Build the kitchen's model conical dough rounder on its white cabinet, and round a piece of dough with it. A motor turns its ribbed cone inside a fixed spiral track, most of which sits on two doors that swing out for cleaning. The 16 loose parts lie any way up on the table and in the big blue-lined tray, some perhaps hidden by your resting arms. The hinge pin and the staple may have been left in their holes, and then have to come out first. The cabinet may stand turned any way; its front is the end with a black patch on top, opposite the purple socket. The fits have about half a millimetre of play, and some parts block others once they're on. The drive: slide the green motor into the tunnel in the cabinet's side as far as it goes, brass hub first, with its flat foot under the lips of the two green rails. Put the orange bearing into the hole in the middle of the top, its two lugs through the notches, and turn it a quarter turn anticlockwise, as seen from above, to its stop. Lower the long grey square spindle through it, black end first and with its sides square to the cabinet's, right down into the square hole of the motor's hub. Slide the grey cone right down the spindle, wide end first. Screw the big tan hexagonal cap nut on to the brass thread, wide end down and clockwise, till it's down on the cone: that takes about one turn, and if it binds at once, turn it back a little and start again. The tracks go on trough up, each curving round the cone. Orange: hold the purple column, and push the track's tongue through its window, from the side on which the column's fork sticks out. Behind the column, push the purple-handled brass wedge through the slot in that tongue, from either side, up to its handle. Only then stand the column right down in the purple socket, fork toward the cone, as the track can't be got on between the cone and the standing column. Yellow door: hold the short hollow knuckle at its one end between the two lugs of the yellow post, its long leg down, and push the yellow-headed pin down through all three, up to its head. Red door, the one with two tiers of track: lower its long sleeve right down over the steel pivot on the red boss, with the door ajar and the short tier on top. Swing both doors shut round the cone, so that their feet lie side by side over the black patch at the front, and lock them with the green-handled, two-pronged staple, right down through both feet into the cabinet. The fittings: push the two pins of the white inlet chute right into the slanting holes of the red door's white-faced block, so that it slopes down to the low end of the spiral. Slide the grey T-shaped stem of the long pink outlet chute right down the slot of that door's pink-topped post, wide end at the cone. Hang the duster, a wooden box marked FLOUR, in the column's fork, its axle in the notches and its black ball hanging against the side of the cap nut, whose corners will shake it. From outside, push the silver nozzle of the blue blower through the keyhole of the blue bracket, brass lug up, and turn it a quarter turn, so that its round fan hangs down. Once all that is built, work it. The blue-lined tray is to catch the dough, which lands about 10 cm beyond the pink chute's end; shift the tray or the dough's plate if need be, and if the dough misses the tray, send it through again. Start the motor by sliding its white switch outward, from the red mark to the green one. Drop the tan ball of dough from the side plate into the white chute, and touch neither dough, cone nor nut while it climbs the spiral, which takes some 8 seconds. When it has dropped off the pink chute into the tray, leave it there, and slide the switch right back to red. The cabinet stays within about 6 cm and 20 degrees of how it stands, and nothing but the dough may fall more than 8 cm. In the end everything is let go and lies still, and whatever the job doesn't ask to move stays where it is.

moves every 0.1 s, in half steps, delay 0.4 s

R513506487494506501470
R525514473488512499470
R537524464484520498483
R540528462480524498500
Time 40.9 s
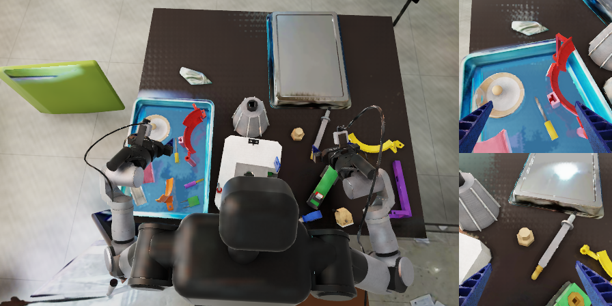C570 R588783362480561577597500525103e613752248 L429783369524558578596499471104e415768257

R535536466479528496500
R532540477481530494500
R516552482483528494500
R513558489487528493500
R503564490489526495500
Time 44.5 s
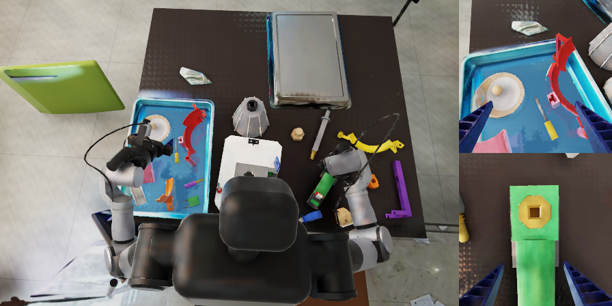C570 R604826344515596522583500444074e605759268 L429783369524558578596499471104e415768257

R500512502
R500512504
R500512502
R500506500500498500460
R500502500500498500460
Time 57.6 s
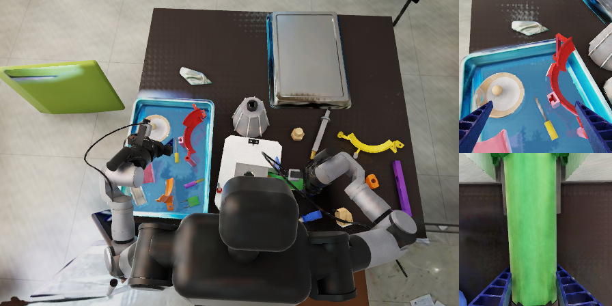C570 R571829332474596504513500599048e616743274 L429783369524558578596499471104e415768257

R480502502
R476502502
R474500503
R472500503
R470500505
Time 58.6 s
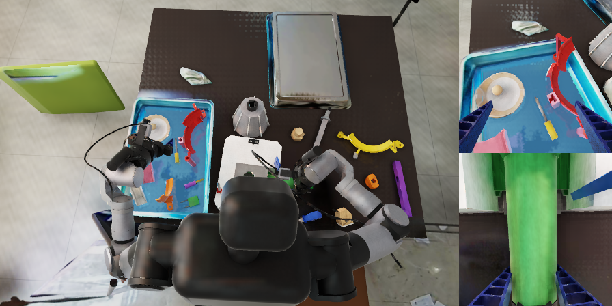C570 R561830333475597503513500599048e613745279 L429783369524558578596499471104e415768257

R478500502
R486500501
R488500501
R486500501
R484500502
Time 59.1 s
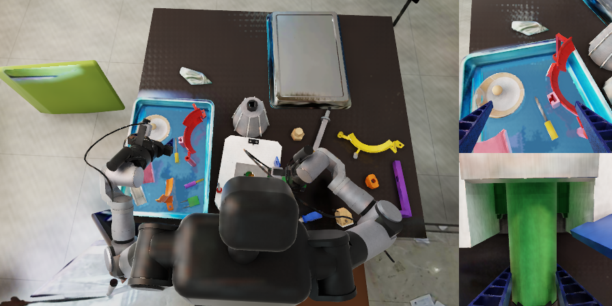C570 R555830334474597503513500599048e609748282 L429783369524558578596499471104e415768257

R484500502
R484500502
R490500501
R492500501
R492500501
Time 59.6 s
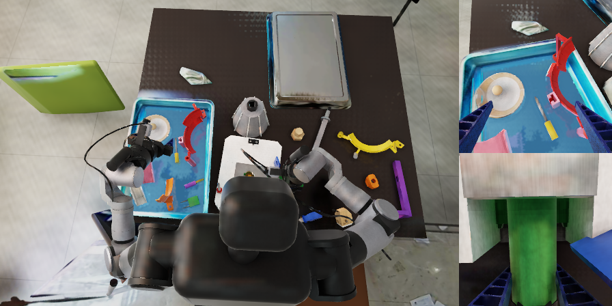C570 R552829334474597504513500599048e608748283 L429783369524558578596499471104e415768257

R492500501
R492500501
R492500501
R492500501
R492500501
R496500500
R500500500
R500500500500500500520
R500500500500500500520
R500500500500500500516
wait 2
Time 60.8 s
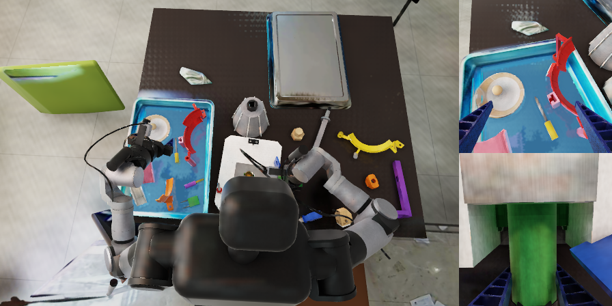C570 R551829334474597503513500599049e607749283 L429783369524558578596499471104e415768257

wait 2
R504490500
R508476499
R512460499
R512450501
R518444502500502498489
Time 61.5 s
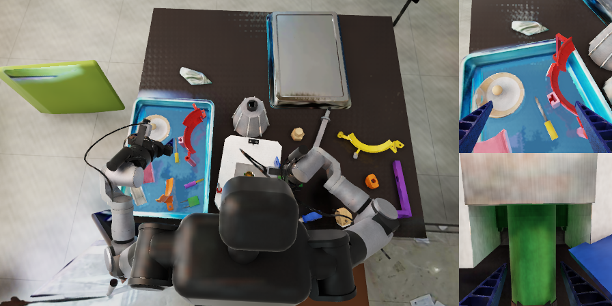C570 R551829334474597503513500599066e608748283 L429783369524558578596499471104e415768257

R526442501498504498489
R538446502494510499494
R547452503492514497500
R555462504492518497500
R559468502492520497500
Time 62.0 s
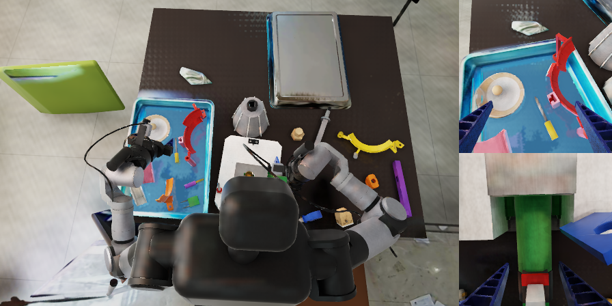C570 R555817334475597502514501599059e612743283 L429783369524558578596499471104e415768257

R566478499491524495500
R566484499491526495500
R568492497493528495500
R568498499495528494500
R568502497495528494500
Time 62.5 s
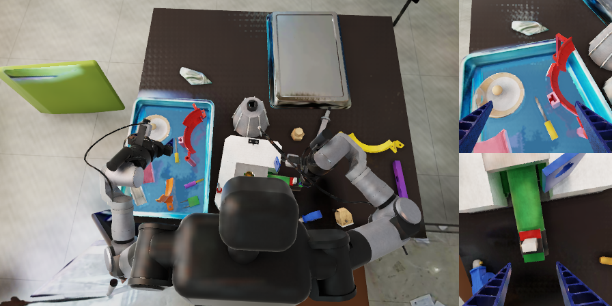C570 R568807334477597499529508595056e617735282 L429783369524558578596499471104e415768257

R568502499497528494500
R568506499497528494500
R568508499499528494500
R568508501501528494500
R568508501502528496500
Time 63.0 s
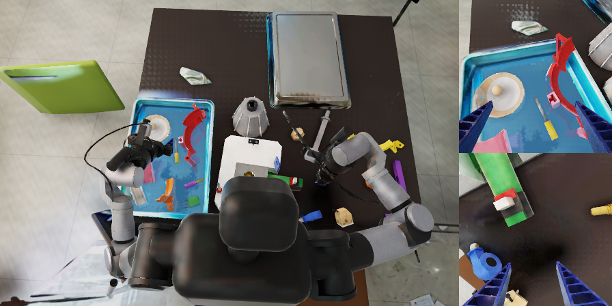C570 R585805334481598499552511585056e621729277 L429783369524558578596499471104e415768257

R568508499502526496500
R570508499502526496500
R568508499504526496500
R568508499504526496500
R568508499506526497500
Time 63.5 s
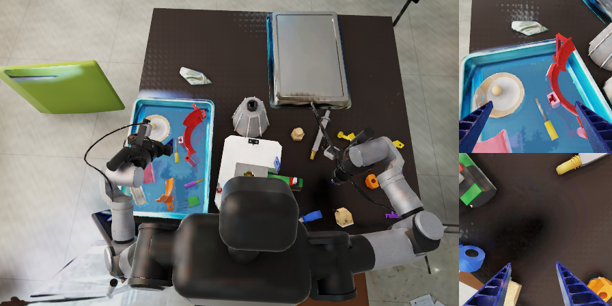C570 R603807334486599504572507569056e625726272 L429783369524558578596499471104e415768257

R568508499506526499500
R570510497506524499500
R568512499506522497500
R568514497506522499500
R564516499508520499500
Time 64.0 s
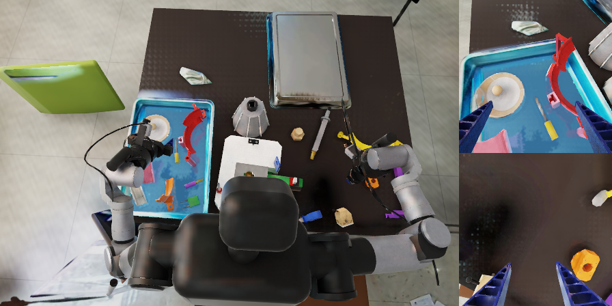C570 R620809335490599512586502551056e626723267 L429783369524558578596499471104e415768257

R540512496504512500500
R530512497502508502500
R532514501504508502500
R530514501504508500500
R522512500504508500500
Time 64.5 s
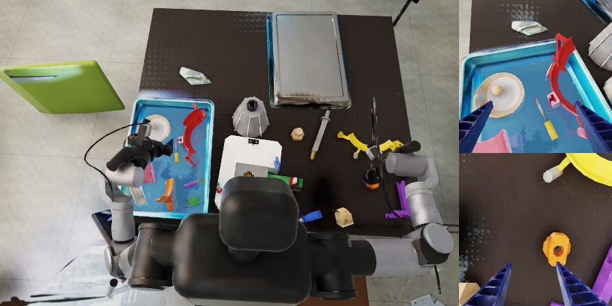C570 R636811335494598519594499535056e627723263 L429783369524558578596499471104e415768257

R520512498502506502500
R512508497
R508506501
R508508501502502500500
R510510499
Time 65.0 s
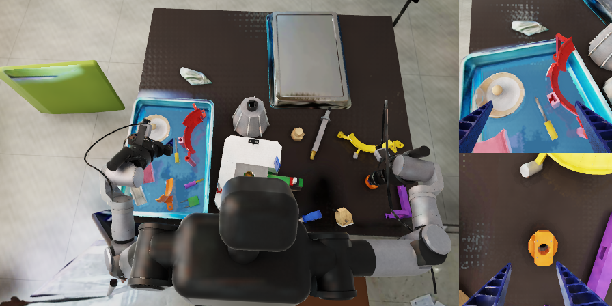C570 R644815335495597523596498528056e627725263 L429783369524558578596499471104e415768257

R510510497500502500500
R508508499502502500500
R508508499502502502500
R508508497
R504504500
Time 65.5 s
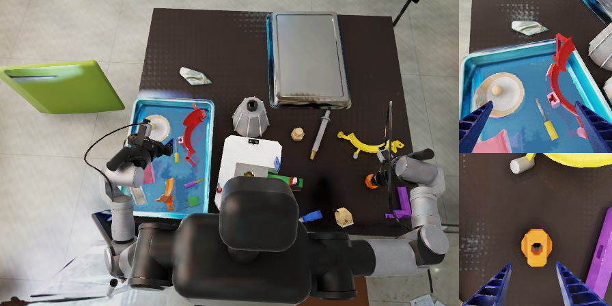C570 R646817335495597524596499527056e626727263 L429783369524558578596499471104e415768257

hold
hold
hold
R498508502
R496516504
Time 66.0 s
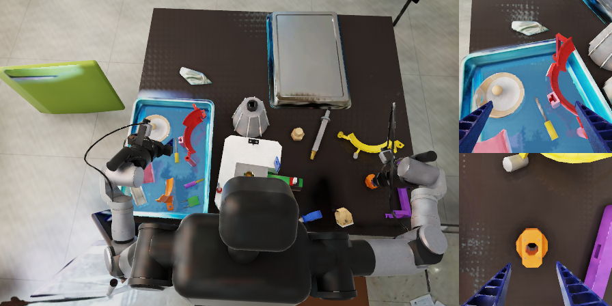C570 R648818335494597525597499525056e626728264 L429783369524558578596499471104e415768257

R496524504502500502500
R498528504
R498530504
R499524506
R498520504
R500516504
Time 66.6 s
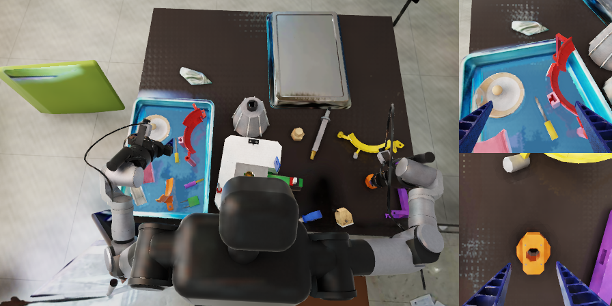C570 R647822336493596526597500526056e625730265 L429783369524558578596499471104e415768257

R500514504
R500512504
R500512502
R500512502
R500510502
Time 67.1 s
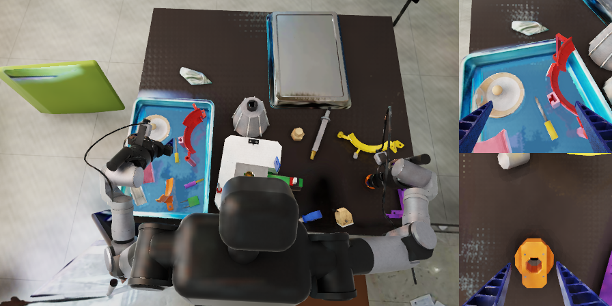C570 R647827337493596527597500525056e623734267 L429783369524558578596499471104e415768257

R500504502500500500460
R500500500500500500460
R500502498500500500460
R502502498500500500471
R502502498500500500470
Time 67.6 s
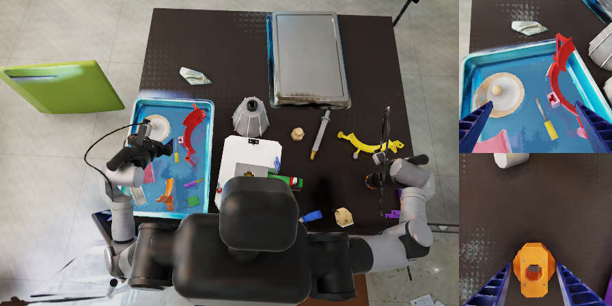C570 R647830338493596527597500525049e622736269 L429783369524558578596499471104e415768257

R502502498500500500470
hold
hold
hold
hold
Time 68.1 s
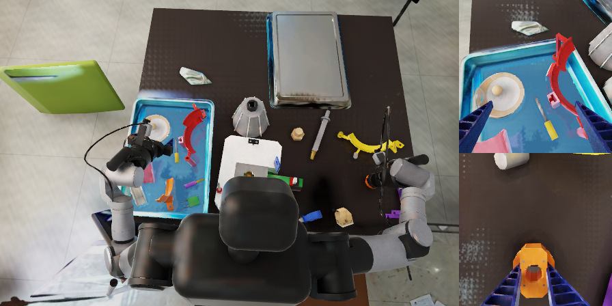C570 R647830338493596527597500526030e622736269 L429783369524558578596499471104e415768257

R500488498
R500476498
R502456502
R500446500
R478456484498506504490
R457470468497512510490
R444476466493518515490
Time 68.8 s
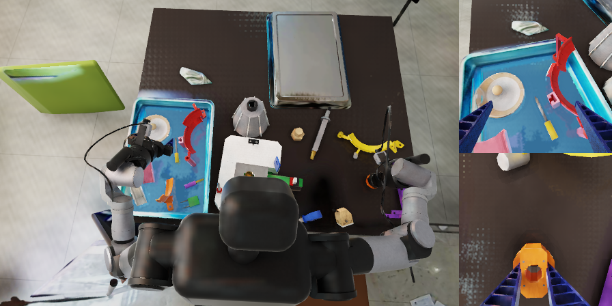C570 R647828338493596527597500525030e622735268 L429783369524558578596499471104e415768257

R443474474493524515490
R440474486492526517490
R439476490490528517490
R437474496488528515490
R437476496486528516490
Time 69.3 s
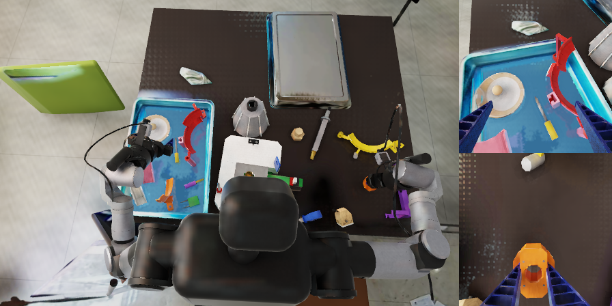C570 R638817332488596525599509512030e627727260 L429783369524558578596499471104e415768257

R438476502485528514490
R438478502485528512490
R434476503483528510490
R434476501481528508490
R434476503483528506490
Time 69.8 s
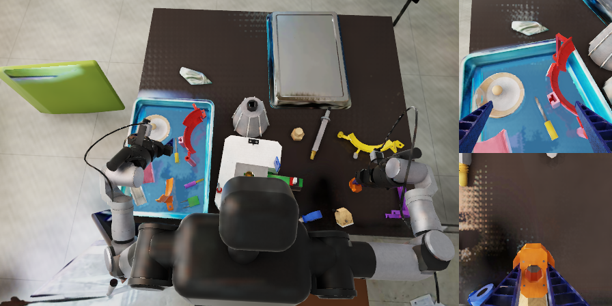C570 R621812330479596518595524482030e627724259 L429783369524558578596499471104e415768257

R432480501482526504490
R432480501480526502490e489516529
R434478501480526500490e487518533
R434478503481524496490
R434480501481524494490
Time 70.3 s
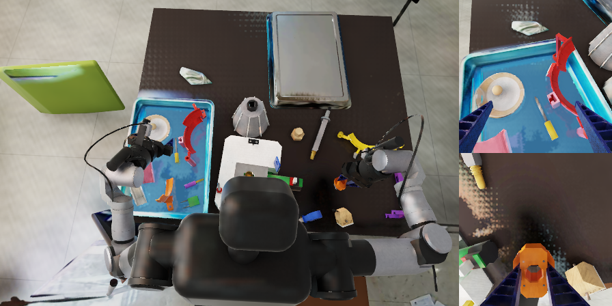C570 R604806329476597508583525450030e626725265 L429783369524558578596499471104e415768257

R432480501483524492490
R434482501485524489490
R434482501484524486490
R434482501484524484490
R432482503488524483490e472488561
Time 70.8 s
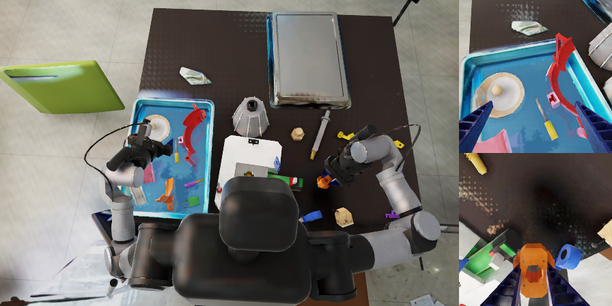C570 R587802329479598496567511426030e623728274 L429783369524558578596499471104e415768257

R434484503490524481490e470480561
R438486502492522477490
R436488503494522477490
R434490503498522476490
R434490505500524476490e444480562
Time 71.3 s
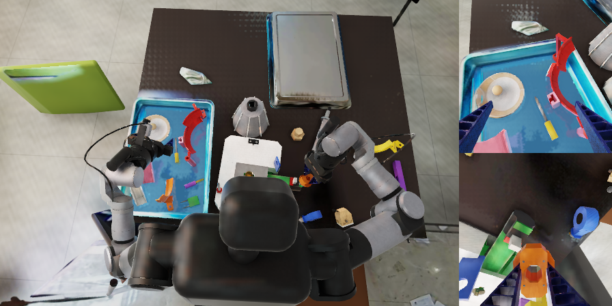C570 R570798329490598486545491411030e615730289 L429783369524558578596499471104e415768257

R434492505504522476490e440470562
R441496510505522473490
R437500509508520477490
R437502511510520479490
R439506512510518481490e426474540
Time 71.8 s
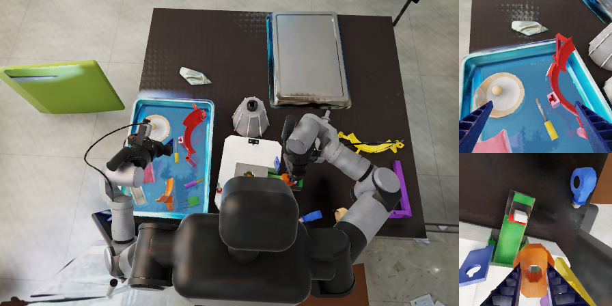C570 R552795329508598482518481404030e601729305 L429783369524558578596499471104e415768257

R439510516512516483490e427466536
R444516522515514486490
R446520520513510491490
R471512513508506495490
R475512513506504499490e473472511
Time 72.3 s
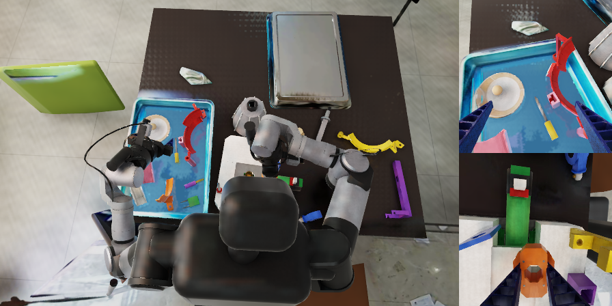C570 R535797332523596486495487401030e582727316 L429783369524558578596499471104e415768257

R474518517506504499490e471466511
R478514518506502497490
R483512512
R485510512504502500490
R489510509e486482505
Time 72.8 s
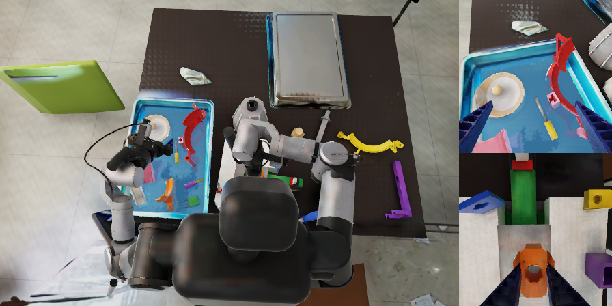C570 R524801335526596491487494401030e570724320 L429783369524558578596499471104e415768257

R491508507e488478505
R495506511504500500490
R495506507
R495506507
R495508507502500502490
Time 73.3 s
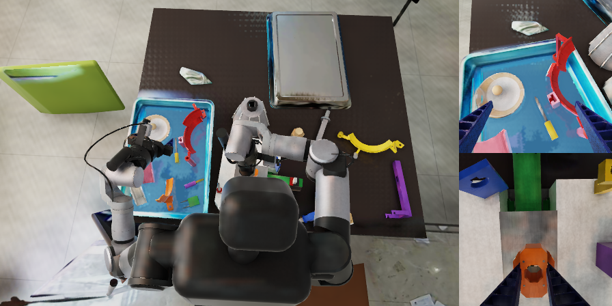C570 R518805338527596494486497401030e563721321 L429783369524558578596499471104e415768257

R496506504
Re496488502
Re496488502
R505498506
R502498504
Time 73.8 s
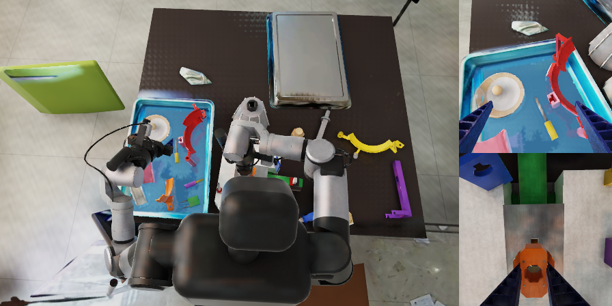C570 R516807339526597496486499401030e562721321 L429783369524558578596499471104e415768257

R502498504
R502498504
hold
hold
hold
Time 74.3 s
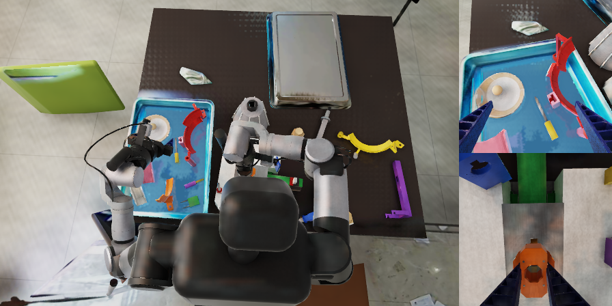C570 R516807339525597495486499401030e561720321 L429783369524558578596499471104e415768257

R504502500
R506506497500498498490
R508508497
R506510497500498496490
R504508498
R502508498
R504512500
R502510498
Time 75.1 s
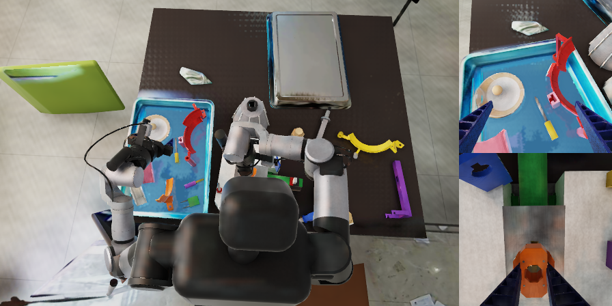C570 R517808339527596496487499401030e561720321 L429783369524558578596499471104e415768257

R500508498
R500508500
R502510500
R502510500
R500512498
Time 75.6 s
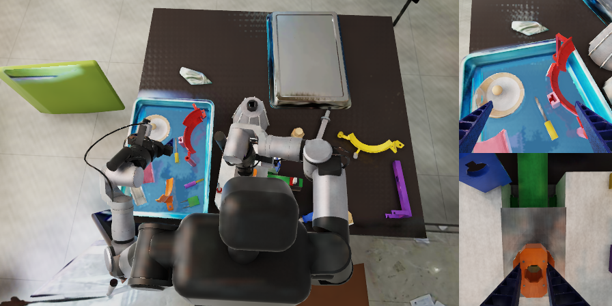C570 R517810339528596496488499401030e561721321 L429783369524558578596499471104e415768257

R500514500
R500514500
R500514500
R500510500
R500508500
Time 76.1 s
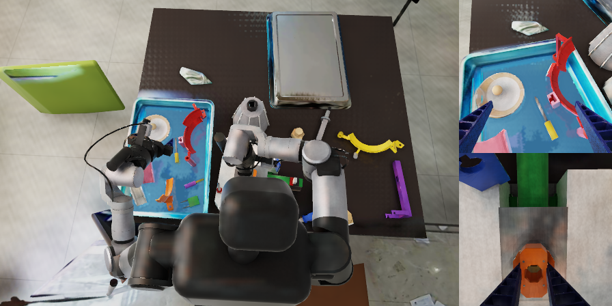C570 R518812339528596496488499401030e560722321 L429783369524558578596499471104e415768257

R500508500
R500508500
R500508500
R500500500
hold
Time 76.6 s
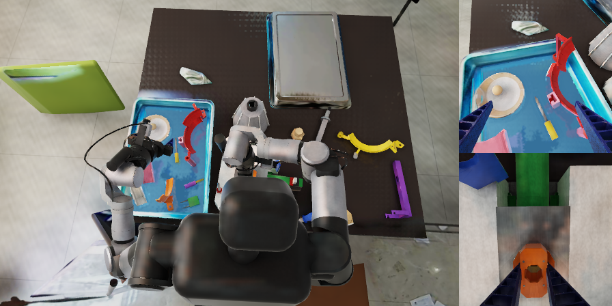C570 R518815339528596496488499401030e560724321 L429783369524558578596499471104e415768257

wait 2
R500502500500494500490
R500502500500488500490
R500502500500480500490
R500502500500474500490
R500502500500468500490
R500502500500466500490
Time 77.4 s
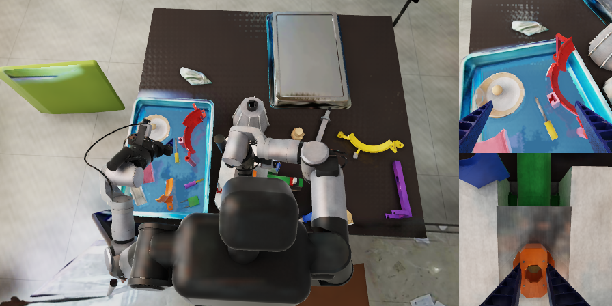C570 R518815339528596497491499400030e560724321 L429783369524558578596499471104e415768257

R500502500500466500490
R500502500500466500490
R500502500500466500490
R500502500500464500490
R500502498500464500490
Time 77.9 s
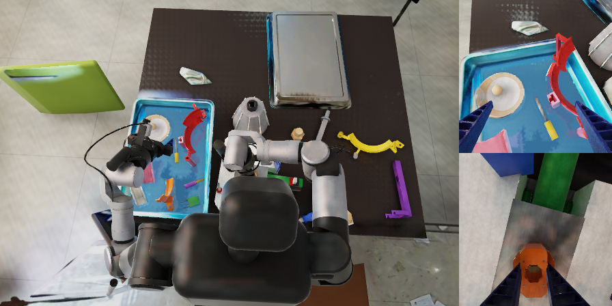C570 R518815339528596504518499402030e560723321 L429783369524558578596499471104e415768257

R500502498500466500490e512506499
R500502498500466500490e514508499
R500502498498466500490
R500502498498466500490
R500502498500466500490
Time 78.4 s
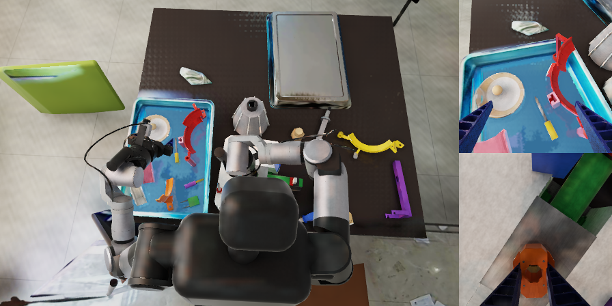C570 R517815340525596514549500413030e562721321 L429783369524558578596499471104e415768257

R500502496500464500490
R502502496500464500490
R502502496500466500490
R502502496498466498490
R502502496498466498490
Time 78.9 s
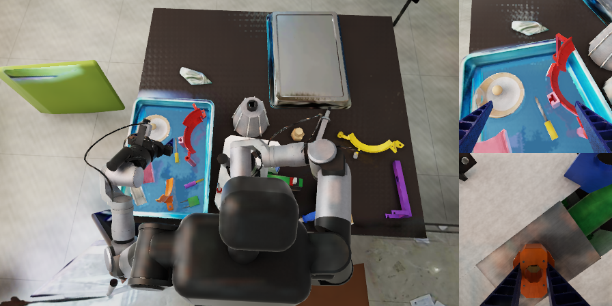C570 R517815340520596520572500431030e565721321 L429783369524558578596499471104e415768257

R502502496500466500490e518506496
R502502496500466500490e520506496
R502502496498466498490
R504502496498476498490
R504502496500486500490
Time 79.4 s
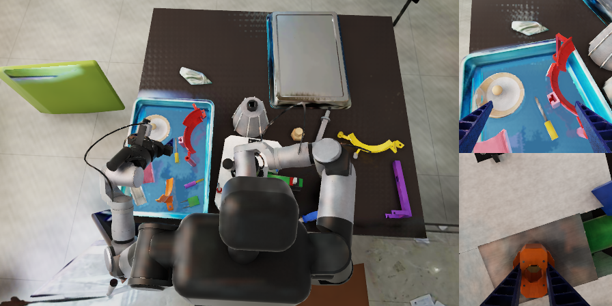C570 R517815340511596526592500462030e569719321 L429783369524558578596499471104e415768257

R504502496500488500490
R504502496498488498490
R504502496498488498490
R504502496500490498490
R500500500500500500490
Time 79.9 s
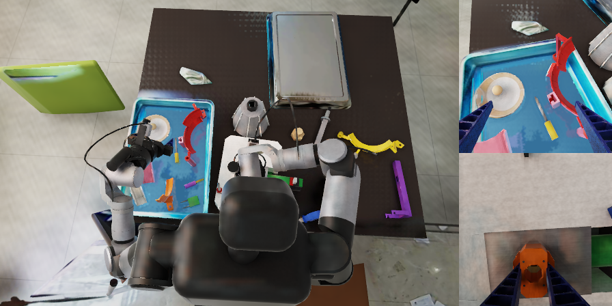C570 R516815341504596529599500484030e572719320 L429783369524558578596499471104e415768257

R500500500500500500490
hold
hold
R500500500500500500520
R500500500500500500520
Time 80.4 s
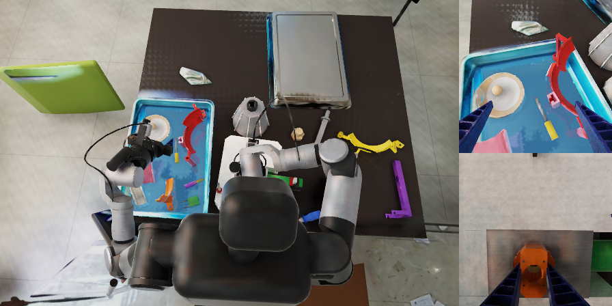C570 R516815341503596529599500490030e573718320 L429783369524558578596499471104e415768257

R500500500500500500516
hold
hold
hold
hold
R500488496
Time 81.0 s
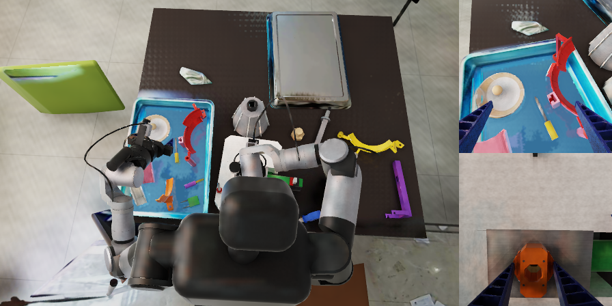C570 R516815341503596529600500490048e573718320 L429783369524558578596499471104e415768257

R499474492
R499458490
R499448486
R509446487500498504500
R521446488499494508500
R539452490497492514500
R549458491498492520500e606482457
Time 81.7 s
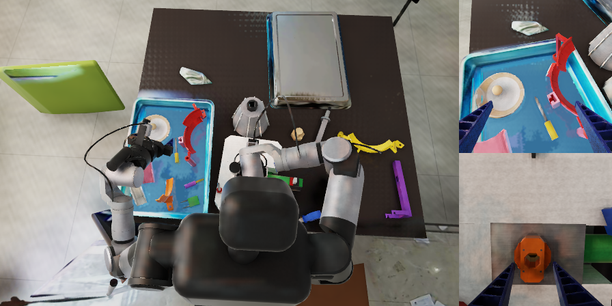C570 R516809338503596528600500490048e576715320 L429783369524558578596499471104e415768257

R558466494498492522500e616488440
R556468496501492526500
R559474508503496528500
R560484516503498528500
R559494530507502525500
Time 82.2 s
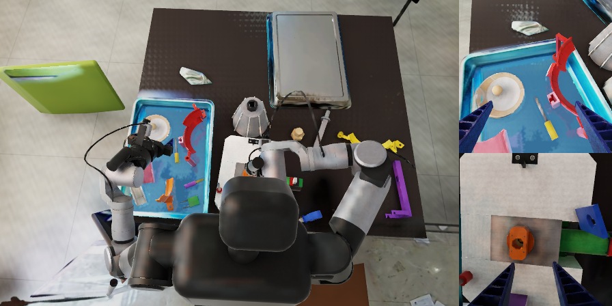C570 R526796336489596527599512497048e594707313 L429783369524558578596499471104e415768257

R558502540510508523500
R557512542512512519500
R557520542512512515500
R554526541511514509500
R553528543513518505500
